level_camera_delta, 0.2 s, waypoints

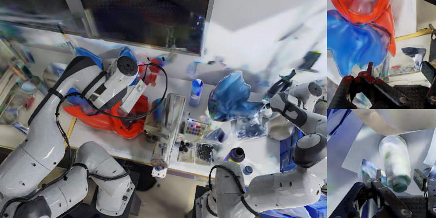R 611 1223 649, -11 95 28, -94 -1 -35, 61. L -247 897 521, -41 89 21, -46 0 -89, 86. Camera 1284, 0 89 45, 100 0 0

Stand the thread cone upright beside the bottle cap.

R501504501500500500499 L500500500500500500501
